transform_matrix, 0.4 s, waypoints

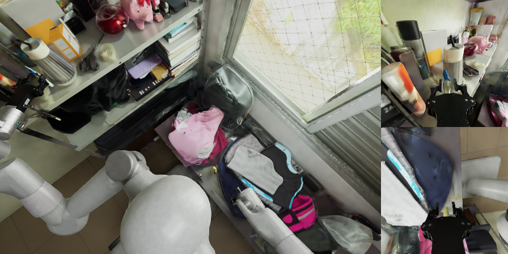R 269 -166 172, 0 0 -100, -99 12 -1, 36. L -56 637 650, 70 68 -20, 70 -72 -1, 33. Camera 119 25 1201, 20 24 -95, 76 -65 0
right matrix: -0.124 -0.992 0.005 0.269 -0.992 0.124 -0.001 -0.166 0.001 -0.005 -1.000 0.172; gripper: 0.036
left matrix: 0.152 0.695 0.703 -0.056 0.134 -0.719 0.682 0.637 0.979 -0.010 -0.202 0.650; gripper: 0.033

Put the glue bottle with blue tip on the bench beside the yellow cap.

right matrix: -0.125 -0.992 0.003 0.269 -0.992 0.125 0.000 -0.166 0.000 -0.003 -1.000 0.173
left matrix: 0.153 0.696 0.702 -0.050 0.135 -0.718 0.682 0.645 0.979 -0.010 -0.204 0.648; gripper: 0.035
